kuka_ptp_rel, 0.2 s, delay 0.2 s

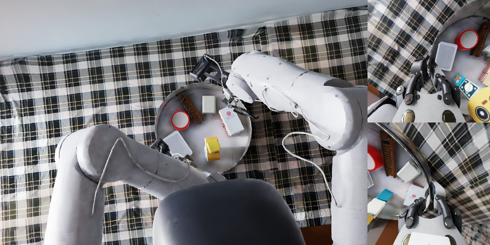R joints 23 -86 -69 -78 41 -5 27, 461 -128 47, 9 10 -99, 73 -68 0, 3. L joints -4 -100 43 -100 -147 17 81, 291 57 52, 44 37 -82, 64 -77 0, 3. Camera 175 31 1277, 18 -2 -98, -11 -99 0

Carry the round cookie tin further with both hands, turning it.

R: PTP_REL {A1 1.13, A2 0.04, A3 0.14, A4 -0.93, A5 0.32, A6 0.05, A7 0.40}
R: GRIP(0.0)
L: PTP_REL {A1 -2.74, A2 -1.13, A3 0.65, A4 -1.11, A5 -2.18, A6 -1.00, A7 -1.50}
L: GRIP(0.0)
